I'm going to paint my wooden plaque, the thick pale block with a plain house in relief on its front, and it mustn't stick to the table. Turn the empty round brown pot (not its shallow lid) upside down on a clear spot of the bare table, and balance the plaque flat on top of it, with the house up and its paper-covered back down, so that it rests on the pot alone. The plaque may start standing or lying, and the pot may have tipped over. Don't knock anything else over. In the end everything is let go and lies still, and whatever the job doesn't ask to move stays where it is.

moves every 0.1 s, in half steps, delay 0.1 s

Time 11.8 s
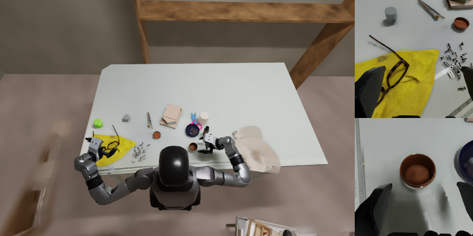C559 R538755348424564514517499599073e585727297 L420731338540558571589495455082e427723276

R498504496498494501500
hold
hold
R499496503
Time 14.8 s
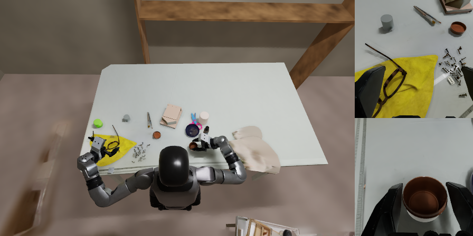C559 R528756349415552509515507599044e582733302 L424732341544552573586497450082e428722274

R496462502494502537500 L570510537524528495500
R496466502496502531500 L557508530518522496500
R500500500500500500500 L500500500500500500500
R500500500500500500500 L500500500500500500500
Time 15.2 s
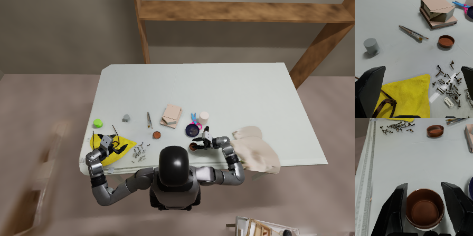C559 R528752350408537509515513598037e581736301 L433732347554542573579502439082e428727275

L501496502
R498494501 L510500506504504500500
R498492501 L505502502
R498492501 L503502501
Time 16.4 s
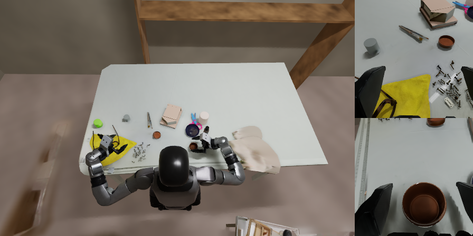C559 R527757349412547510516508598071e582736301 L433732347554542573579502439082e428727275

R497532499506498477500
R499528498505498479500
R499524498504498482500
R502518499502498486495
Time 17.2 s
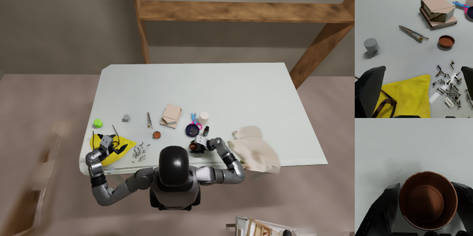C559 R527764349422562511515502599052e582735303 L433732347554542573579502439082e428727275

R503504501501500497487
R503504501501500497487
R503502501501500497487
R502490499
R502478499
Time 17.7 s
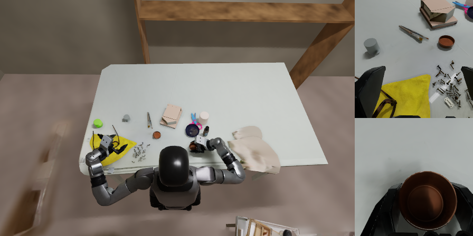C559 R527764349422562511514501599049e582734303 L433732347554542573579502439082e428727275

R500480500
R496484500
R497492499
R498492501
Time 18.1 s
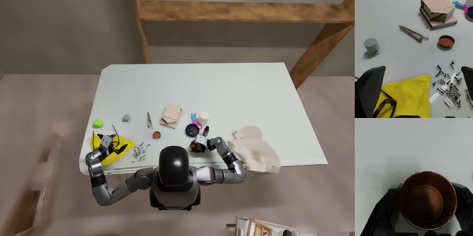C559 R527762349423563511515501599049e582733303 L433732347554542573579502439082e428727275

R498494501
R497494499
R498496501
hold
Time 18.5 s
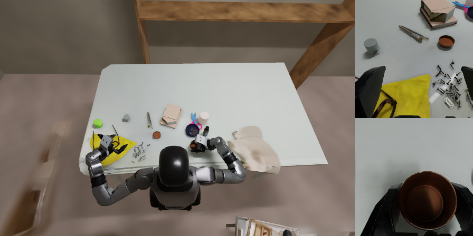C559 R527762349423563511515501599049e582733303 L433732347554542573579502439082e428727275

hold
hold
R496484496500500513490 L512496514514508497490
R493470490497500526490 L523494529527514496490
R489468487495502538490 L532494538535520494494
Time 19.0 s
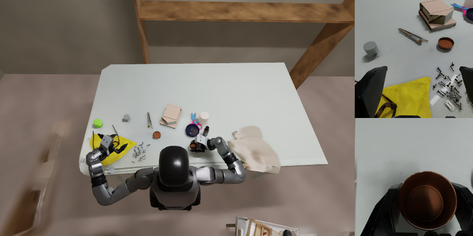C559 R527760349421560511515502599049e582734302 L435731348557538573578505437076e428728276

R487472488495504543490 L536500536533522495500
R487474491495506545490 L543500532533526495500
R487470493495508543490 L548500530532526497500
R486466494493508544490 L556498528530530498500
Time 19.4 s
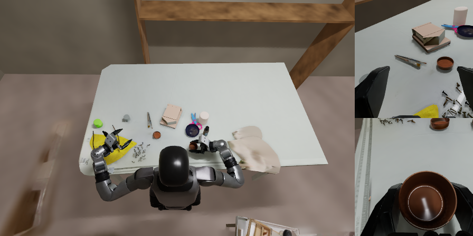C559 R524755347408536513518510598049e580739297 L442729355570516570567519429073e428736283

R486464494492510542490 L563498524529532499500
R487462496490510543490 L569496522527534500500
R487460497489512541490 L573496517525534501500
R486458498489512541490 L579494514523536502500
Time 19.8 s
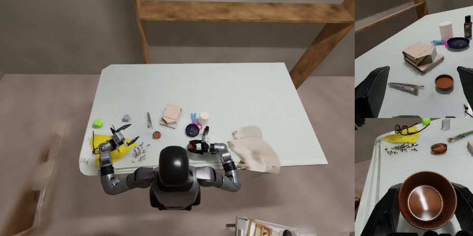C559 R522748346402513518520520596049e577744293 L454727359582504557553533422073e429741291

R486458498487512542490 L581492511522536500500
R486456498487512542490 L584490507520538499500
R488456499487512540490 L587490504518538500500
R490470498491508527490 L559496502512526501500
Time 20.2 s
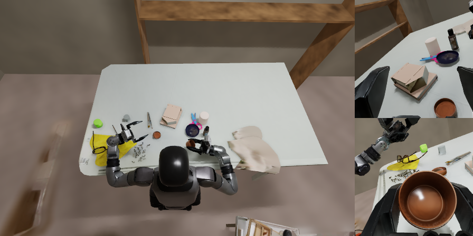C559 R521742347403493525522530593049e575747290 L466724361591496540538543418073e430744299

R490470498488508526490 L559496497510526502500
R489468501488510530490 L567490496513532500500
R490472498488506526490 L558488496512528501500
R491470500489506528490 L560492495509528500500
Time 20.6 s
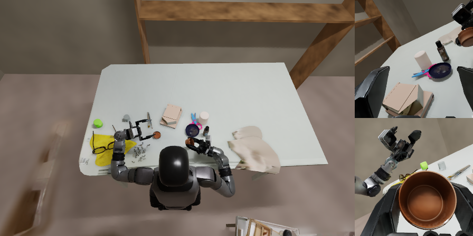C559 R519736348408479532523538590049e572749288 L477722361597493523524550417073e433745308

R492468502486508530490 L570490492511530499500
R491472500488506526490 L559488493511526499500
R491470500487506527490 L562492489509528500500
R490466503487508531490 L568490488511532499500
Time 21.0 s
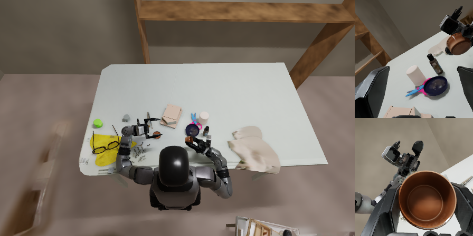C559 R519731349413468539521547586049e569752287 L487720360599490507512555418073e437746316

R491472500488506526490 L559490488509528500500
R491472500487504529490 L559494488507530501500e526488543
R491468504485506532490 L569490486509534500500e534486550
R492472502487504527490 L556490488508528498500
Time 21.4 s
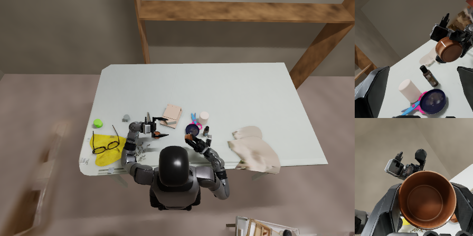C559 R518726350422458546518555581049e566754286 L498718358599490490498560420073e442746323

R492474502488502526490 L553494485507528496500
R493474504488502526490 L549494487508526498500
R493472504489504528490 L555490486510528497500
R493482499493500517490 L534498492505518502500
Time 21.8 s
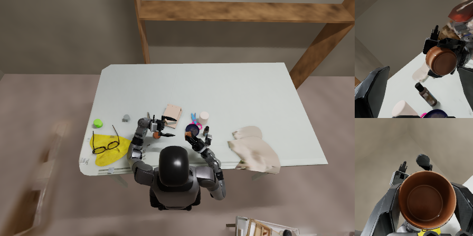C559 R518721353432449553512564576049e562757286 L508716356595487471486564424073e449745330

R494478501490500521490 L517500494504510503500
R493476504489502523490 L507498496e489484505
R493472504489502528490 L506494495e487482504
R491482500493500517490 L506492495
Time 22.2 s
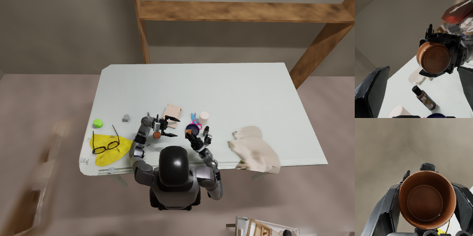C559 R519717354440445558507569572049e559758286 L509718356595490469483564426073e451744332

R493484499494498514490 L505490493
R493486499494498514490 L503492496
R493484499493498517490 L501494497
R493484499495498516490 L501496497
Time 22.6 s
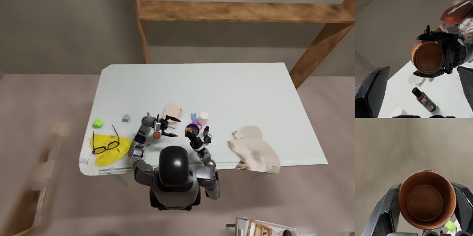C559 R519715355444443561503572570049e556760287 L510717356594489468482565426073e450742333

R493484499495498516490
R493486499495498516490 Le488488499
R492488497496498513490 Le487488500
R490492494497496508490
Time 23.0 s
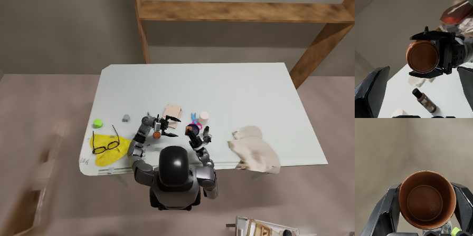C559 R519713356450441564499574567049e554761287 L510716355594489467482565427073e449742333

R490494494500496504490
R489496492 L497502504
R490496494
R490498494
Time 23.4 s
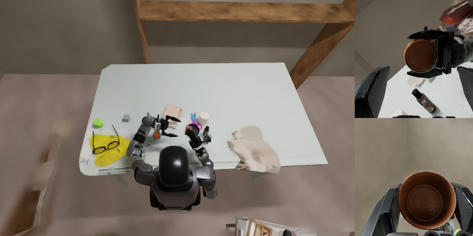C559 R519712356451441564498574567049e553761288 L510716355594489467482565426073e449741333

R493498495
R496500496
hold
hold
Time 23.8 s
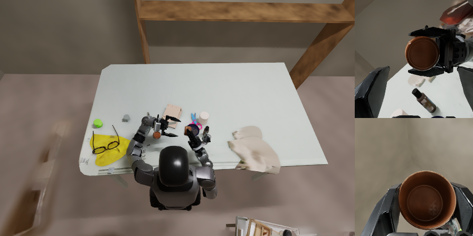C559 R518712356450440563496574567049e553761287 L510716355594489467482565426073e448741333

hold
hold
L524496490501498502500
L547492479502496504500
L563494473503498505500
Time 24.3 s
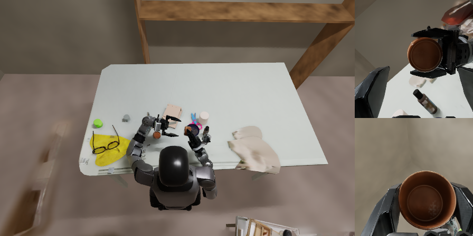C559 R518712356450440563496574567049e552761287 L513715354594487469484564425073e449741333

L564496475
L547500483502500504494
L530502489502500504494
L515502495503498501465
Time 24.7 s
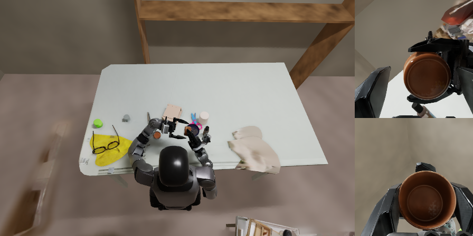C559 R518712356450440563496574567049e552761287 L521714351594489469483564425068e451741334

L507502496503500501467
L503502496503500501480
L501500502503498501487
L501500502503498501487
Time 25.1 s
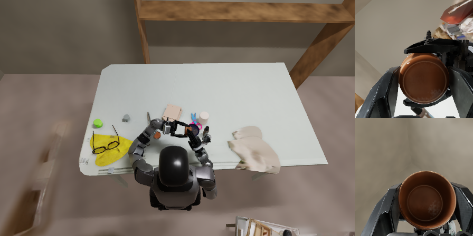C559 R518712356451440563496574567049e552761287 L522714350594490468482565426049e451741335

L503500501503498501487
R498500501499500498522
R498500501500500500522
R500500500500500500516
hold
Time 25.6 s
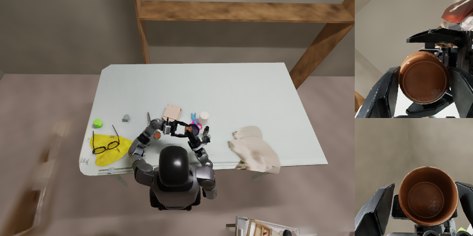C559 R518712355450440563496574567068e552761287 L522714351595490469483565426049e451741335

hold
hold
hold
R516518483
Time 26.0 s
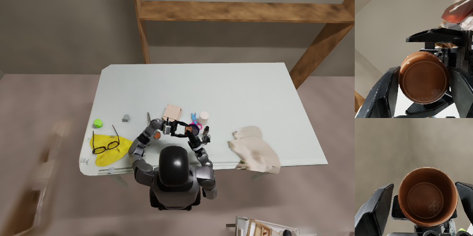C559 R518712355450440563496574567069e552761286 L522714351595490469483565426049e451741335

R531536464
R525532470
R528524484505498488500
R535526494508500476500
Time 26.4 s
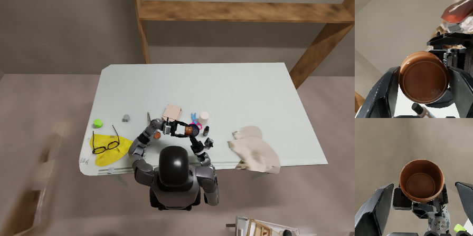C559 R522717351450441563497574567069e555758279 L522714351595490469483565426049e451740334

R539526516507502465500 L483518506497496513490
R537514533508502462500 L467534514495492525490
R529504546509502460500 L466548517491488536490
R528504551506504459500 L478552513488486539490
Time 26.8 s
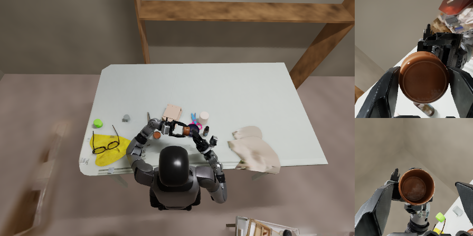C559 R527721354438449559512569571069e564754283 L519718352596500472479563426049e448739334

R526504552505504457500 L485554510487486540490
R527508554505504457500 L487556511487486542490
R525510555505504455500e531472558 L486556516490484543490
R524512553505502455500e526472556 L485556519491484545490
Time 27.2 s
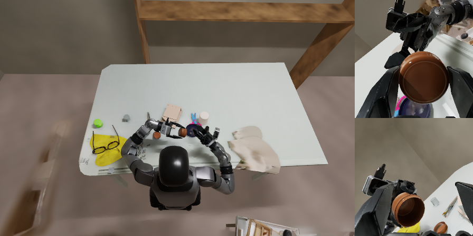C559 R530721364425467557531559575069e573748294 L516728354595524480470551419049e443734332

R523514551505502455500 L481556521489484546490
R522518549504502453500 L479556520488484544490e498482505
R518518549505500455493 L475556521488484544490e501484506
R515520548502498454493 L475554521489482546490
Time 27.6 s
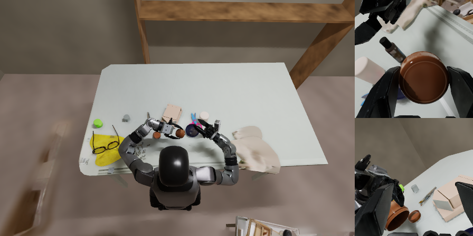C559 R532724372417487554544545578067e577742304 L513737357587548485465538414049e442729333

R512524547502498454492 L474552524489482546490
R512526547502498454495 L471554523489482546490
R507528546503496456493 L471554523489482546490
R505530547503496456495 L471552523489482546490
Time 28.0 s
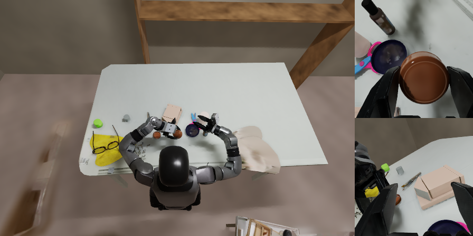C559 R532728379414509550551530581057e579735313 L509744360572569489464524410049e444725336

R502534544503494456494 L473552522487482547490
R501536542502494454500 L472552521489482546490
R495538540502494454494 L474550520489480546490
R491540540505492455495 L473548518489480546490
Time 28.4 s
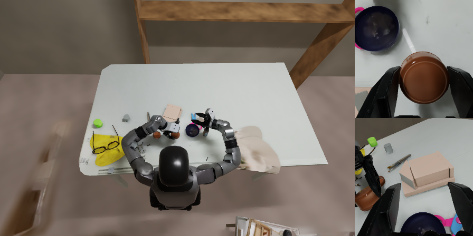C559 R529735385416531545551515585051e577729322 L506752362552585490466510407049e448721339

R484544539505490457493 L477556516492484538490
R479544538505488457495 L479564513495486530490
R472542534506488459500 L485554510496490520490
R473538531506490463500 L488540508497492513490
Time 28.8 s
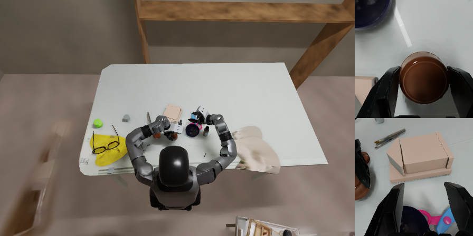C559 R525742390422549539546503589044e573726329 L504760363537592489470501405049e452720341

R477528525506492472500 L489526510500492509490
R482518522508494480500 L491516509500494504490
R485508519506494486500 L493510508
R485502519508496489500 L492510506
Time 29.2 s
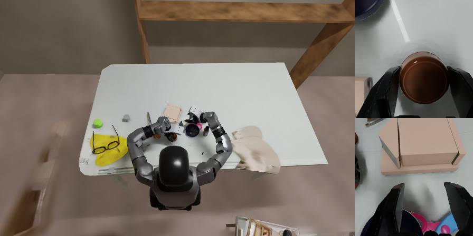C559 R520750392429562534539494592044e568725334 L503763364534593489471499404049e453721342

R488496517507496492500 L494510505
R490494516508498494500 L494510505
R492490515506498495500 L492510506e497492499
R492488515507500496500 L492510506e497492499
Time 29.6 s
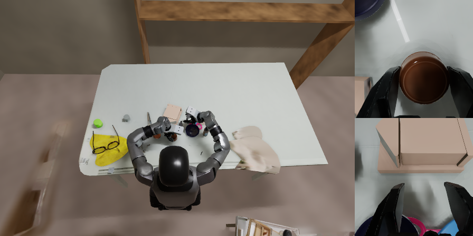C559 R518753393432566532535491593044e565725336 L503763364534594490471500404049e453721342

R492486515507500496500 L492510502
R490486516507500496500 L496510500
R490484516508498498500 L496510500
R496484513506500499500 L496508500
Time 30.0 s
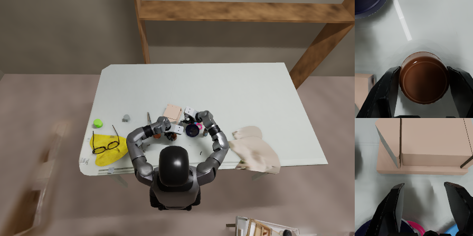C559 R516755394433568531533490594044e563725337 L503763365533594491472501404049e453720342

R499480512505502502500 L496508500
R499478512505502502500 L496508500
R499476512506502504500 L496508500
R499476512506502504500 L496508500
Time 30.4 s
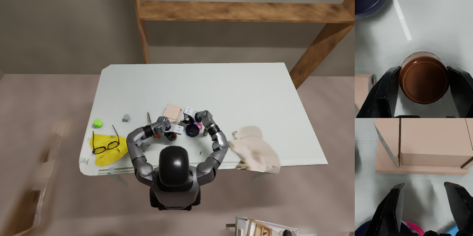C559 R516755394434569531532489594044e563725338 L503763365533594491472501404049e453720342

R498482510505502502500 L496510500
R499488507 L496508500
R500494504 L496508500
L496508500
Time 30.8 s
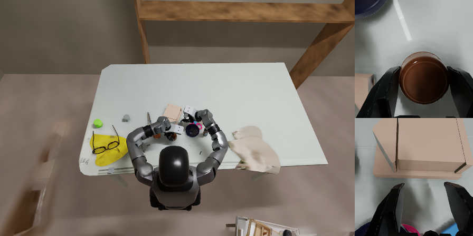C559 R516752395434567532533487594044e563724338 L503763365533594491472501404049e453720342

L496510500
L496508500
L496508500
L496508500496496502522
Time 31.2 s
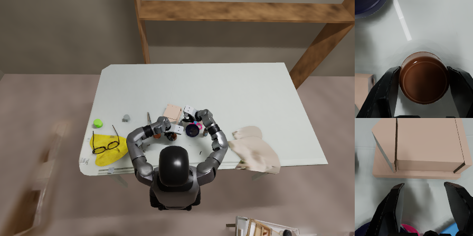C559 R516752395434567533533487594044e563724338 L503763365533594491472501404049e453720342

L496508500498496501522
L496506500498496501516
L496502502
hold
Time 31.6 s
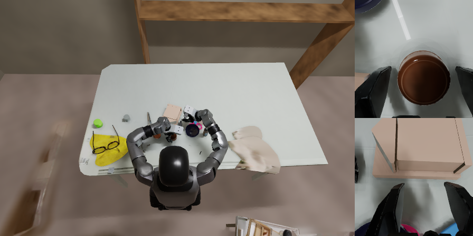C559 R516752395434567533533487594044e563724338 L503764365532594491473500404069e453720342

hold
hold
L487458506504502498500
L473416513507502496500
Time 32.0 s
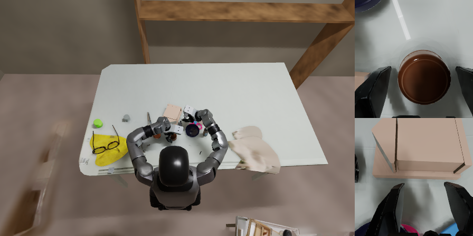C559 R516752395434567533533487594044e563724338 L502764365532594491474499404069e452719341

L465420533522506491500
L465450542533510486500
L462478555541512484500
L462486563547510483500
